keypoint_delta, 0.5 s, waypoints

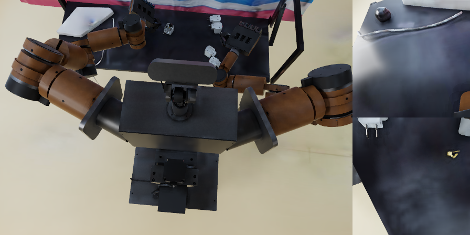R 342 1205 762, 5 98 18, -92 11 -37, 34, tips -95 -77 146, -92 -110 149, -69 -128 147, -37 -90 43, -19 -109 36. L -194 1254 904, -41 91 -10, -44 -10 89, 54, tips -93 71 151, -115 139 150, -80 144 150, -36 90 44, -19 109 34. Camera 1281, 1 96 27, 100 -1 0

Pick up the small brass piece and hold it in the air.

R499561498492502498508500504t500499499i505507497m505508497r500500500l500500500 L500501500484496532515503469t499495504i485518501m473535500r500500499l500500500
